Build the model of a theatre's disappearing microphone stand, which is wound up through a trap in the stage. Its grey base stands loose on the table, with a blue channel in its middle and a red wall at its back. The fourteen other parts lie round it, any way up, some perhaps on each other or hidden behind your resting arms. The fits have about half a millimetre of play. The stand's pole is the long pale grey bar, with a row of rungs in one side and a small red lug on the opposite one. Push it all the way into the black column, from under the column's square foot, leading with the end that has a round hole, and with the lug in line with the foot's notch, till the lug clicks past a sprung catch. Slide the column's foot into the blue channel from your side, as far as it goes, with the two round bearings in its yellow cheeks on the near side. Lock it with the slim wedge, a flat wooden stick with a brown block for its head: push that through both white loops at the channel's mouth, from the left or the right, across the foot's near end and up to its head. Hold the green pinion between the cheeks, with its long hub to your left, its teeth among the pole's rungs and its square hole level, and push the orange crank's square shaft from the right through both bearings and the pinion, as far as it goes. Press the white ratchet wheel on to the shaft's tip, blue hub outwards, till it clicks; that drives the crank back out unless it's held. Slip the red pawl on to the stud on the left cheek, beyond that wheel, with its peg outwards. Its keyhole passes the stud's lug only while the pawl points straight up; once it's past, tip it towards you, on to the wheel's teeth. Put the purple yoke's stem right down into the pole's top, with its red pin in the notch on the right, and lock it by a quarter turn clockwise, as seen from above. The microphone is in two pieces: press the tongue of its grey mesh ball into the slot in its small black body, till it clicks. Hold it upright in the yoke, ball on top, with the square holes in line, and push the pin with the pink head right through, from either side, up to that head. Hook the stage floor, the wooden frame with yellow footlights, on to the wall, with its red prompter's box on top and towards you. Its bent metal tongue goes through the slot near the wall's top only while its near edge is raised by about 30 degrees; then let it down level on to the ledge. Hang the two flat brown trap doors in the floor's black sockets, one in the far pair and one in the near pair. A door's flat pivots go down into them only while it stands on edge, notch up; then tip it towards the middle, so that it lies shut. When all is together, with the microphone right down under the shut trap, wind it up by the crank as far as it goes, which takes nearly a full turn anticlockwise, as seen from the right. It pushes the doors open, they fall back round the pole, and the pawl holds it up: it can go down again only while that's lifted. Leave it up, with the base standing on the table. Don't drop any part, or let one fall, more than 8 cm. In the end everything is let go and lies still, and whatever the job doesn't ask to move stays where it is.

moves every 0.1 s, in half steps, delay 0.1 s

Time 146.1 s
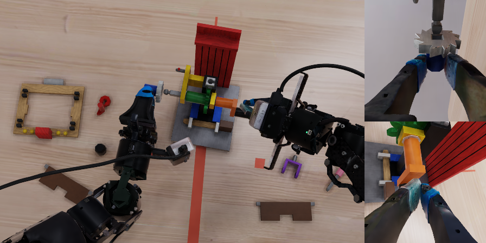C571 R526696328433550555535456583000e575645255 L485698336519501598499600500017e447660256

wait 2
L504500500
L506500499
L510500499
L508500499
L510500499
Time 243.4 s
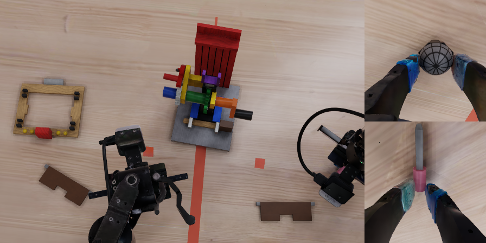C571 R576726305502600506424497565011e575640261 L483720297495597523598500521032e463664235

R500502500500498500489 L502498502500500498469
R500500500500498500489 L502498502500500498469
hold
hold
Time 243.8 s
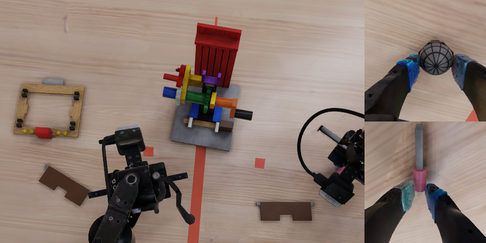C571 R576726305501600506423497564011e576639261 L483720297495597523598500521032e463664235

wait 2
R500490502
R500480500
R492462505508504501490
R487450509515508505490
R468448519527514511490
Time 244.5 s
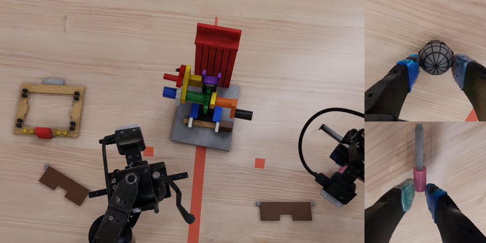C571 R575720306501599511424493565011e580638257 L483720297495597523598500521032e463664235

R456454521538520516490
R446458524544524518490
R446460524546526517490
R444460522546524519490
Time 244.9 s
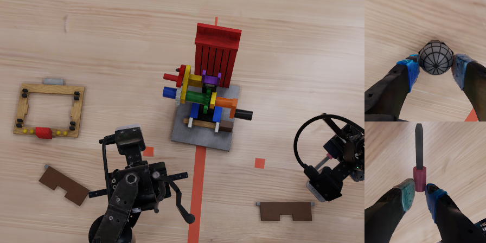C571 R566711312496591542439465571011e584637247 L483720297495597523598500521032e463664235

R446460522548524519490
R446460524548526519490
R444462524546526521490e487522475
R440462524548524521490e478528482
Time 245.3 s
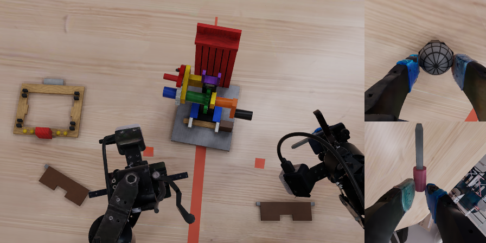C571 R557703318497569572458434562011e582642239 L483720297495597523598500521032e463664235

R444462524548524517490
R442466518544524520490
R444462524546524521490
R450462525548526519490
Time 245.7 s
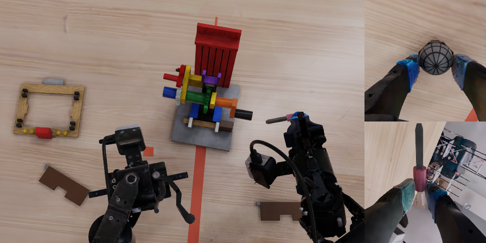C571 R546693324504539592478411539011e574650237 L483720297495597523598500521032e463664235

R454466525546528517490
R452470523544526518490
R450470523544524518490
R454476523536518514490
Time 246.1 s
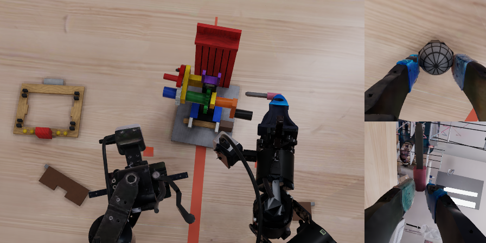C571 R537686328520508598495401509011e560658238 L483720297495597523598500521032e463664235

R456482523525514510490
R469490515512508503490
R477496510
R491498507
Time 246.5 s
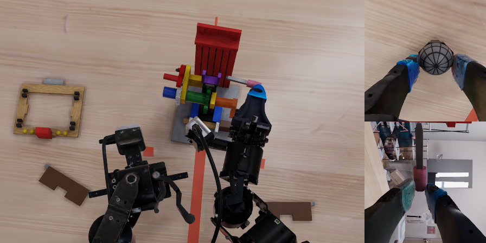C571 R530683331526498597500400498011e551661243 L483720297495597523598500521032e463664235

R496498504e506496516
R496496504e507496513
R498496504
R502498504
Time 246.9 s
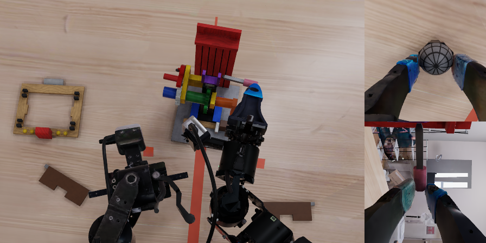C571 R529683331526497597499400497011e550661244 L483720297495597523598500521032e463664235

hold
hold
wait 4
L500486500
L500472500
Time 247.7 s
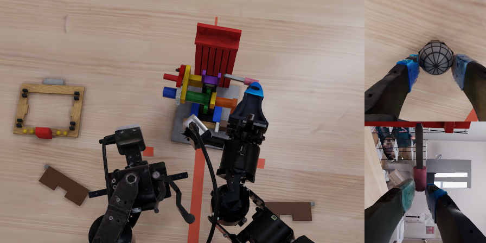C571 R530683332526497597499400497011e551661244 L483719296496598522598499521032e463664235

L497456506506502501490
L497448508508502501490
L490436521516504498490
L485428530524508498490
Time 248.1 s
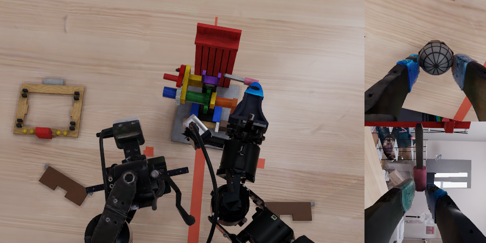C571 R530683332526497597499400497011e551660244 L483709299497596527598497519032e461664235

L483424534532512497490
L487424533534512497490
L490424537536512496490
L494424539538514494490
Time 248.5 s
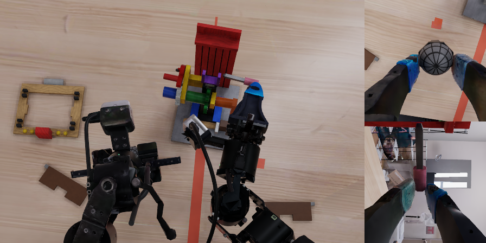C571 R530683332526497597499400497011e551660244 L481694306503588548599491509032e457663233

L496426539538512496490
L496426539538512496490
L504426540534512497490
L506428542530510497490
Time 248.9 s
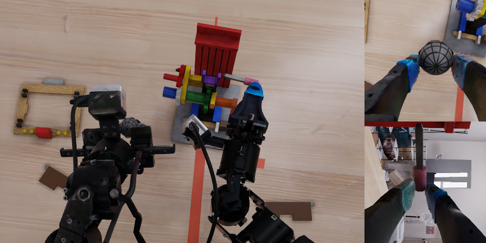C571 R530683332526497597499400497011e551660244 L481680313511574567599487498032e453663233

L512446535526520499490
L509462525522528502490
L506476516517532506490
L504478516515532509490
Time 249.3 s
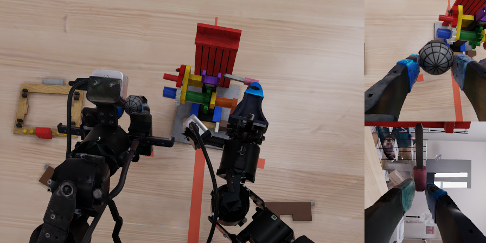C571 R530683332526497597499400497011e551660244 L484671318526563573597488477032e449662236

L504482516515532511490
L504486516513532513490
L510488517510532515490
L514484521510532517490
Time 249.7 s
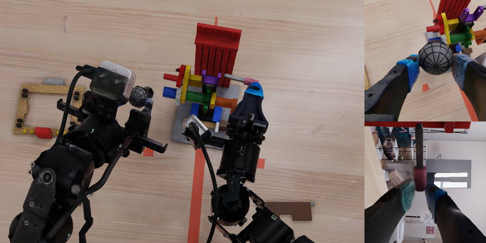C571 R530683332526497597499400497011e551660244 L486668320538560571589498454032e443660241

L518486516508534519490
L519492512504534522490
L522496514498530522490
L526498515496526524490
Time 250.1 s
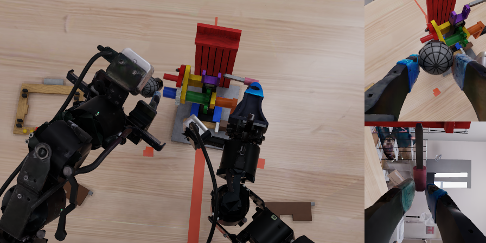C571 R530683332526497597499400497011e551660244 L490667322546564562575510435032e440658251

L530500515492526525490
L533504513489526525490
L537508512484520524490e514470581
L541512510478516524490e518464581
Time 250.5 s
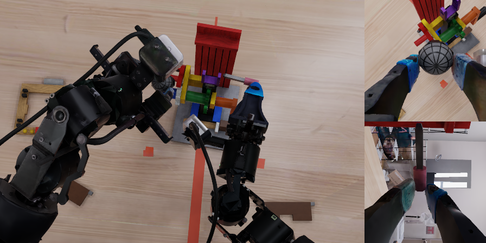C571 R530683332526497597499400497011e551660244 L496668324543577548560515422032e443655265

L537518510476514525490
L539520510474512523490
L543526504472508519490
L539528504476504517490
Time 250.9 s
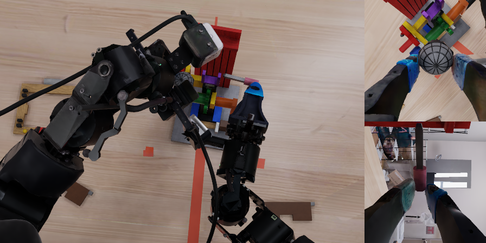C571 R530683332526497597499400497011e551660244 L504673325533590528552508415032e449649278

L526524503481502514490
L521520504485500510490
L517518506489500507490
L517518504490500505490e508472523
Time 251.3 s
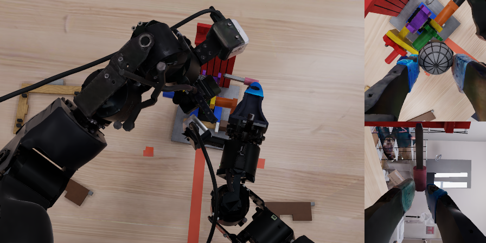C571 R530683332526497597499400497011e551660244 L509677326527595518551502414032e454643285

L512514503492500505490e500470522
L505510508497500506490
L501508514
L507504513
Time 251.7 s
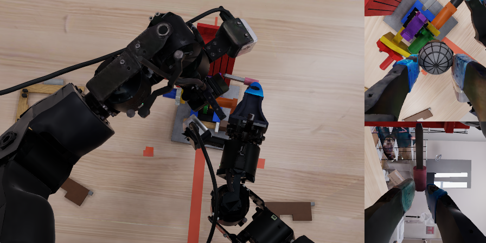C571 R530683332526497597499400497011e551660244 L510679326524596513550500413032e455639288

L506500516e496472517
L503500510e490470517
L493500511
L492502505
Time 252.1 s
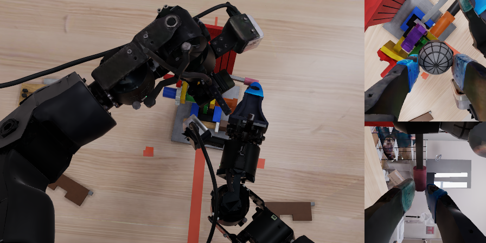C571 R530683332526497597499400497011e551660244 L512679328525596513549499413031e456636290

hold
hold
L496502502
hold
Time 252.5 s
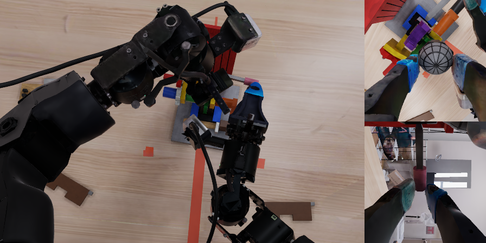C571 R530683332526497597499400497011e551660244 L512679328524596513550499413031e456636290

hold
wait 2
R502502500500490502490 L503502506502496502490
R502506502500478502490 L505502510504492502490
R504502500500484502490 L505502512504492504490
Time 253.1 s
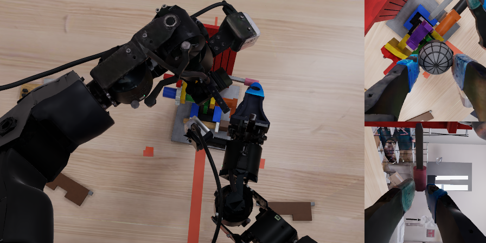C571 R530684332519498598500400498011e553660244 L511679329523596515553500415031e456635291

R498500498500494502490 L507502509502492504490e505482512
R492496497 L507502513e505476512
R494498497 L502500518
R494500499 L501498512
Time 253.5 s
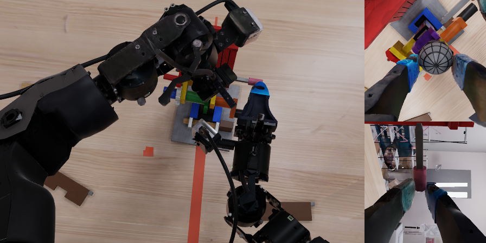C571 R531684332517497598499400497011e555659244 L512680332521596517556502417031e457633292

R496500496 L505498510
R496500498 L505500512
L505500510
L504498504
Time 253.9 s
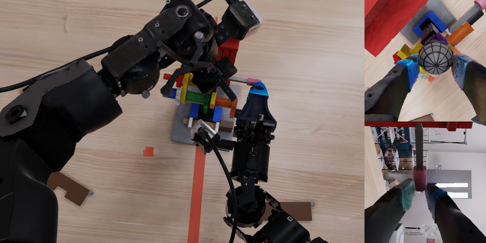C571 R531684332517497599500400497011e555659243 L512680334521596517556502417031e458632293

L504498502
hold
hold
L504500498
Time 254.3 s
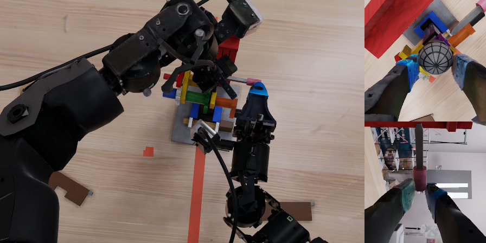C571 R531684332517497599500400497011e555659243 L513680334521596517556502417031e459631293

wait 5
R498500498
R496500498
R494500499
R494498501500498500490
R496498500
hold
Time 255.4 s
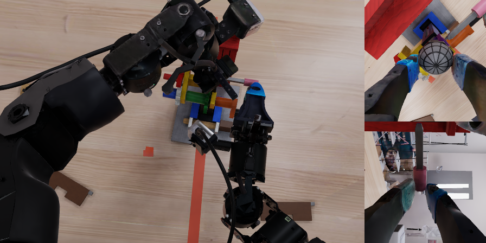C571 R529684332516498599501400498011e555660244 L513680334521596517556502417031e459631293

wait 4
R496500500
R492500503
R494500503
R492500503
R492500503
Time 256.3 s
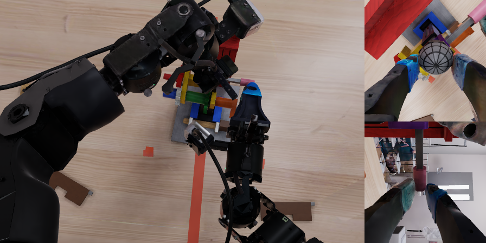C571 R528683332515498599502400498011e554660244 L513680334521596517556502417031e459631293

R488500503
R488500503
R484500506
R484500504
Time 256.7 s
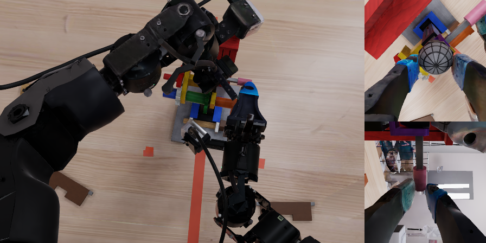C571 R526683332517498599502400498011e553660245 L513680334521596517556502417031e459631293

R482498504e498498516
R490500503e501496514
R492498503
hold
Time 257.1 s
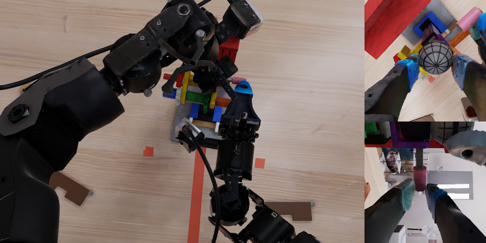C571 R525683333517498599501400498011e552660246 L513680334521596517556502417031e459632293

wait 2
L500498502502500500514
L500500500502500500508
L500500500500500500506
hold
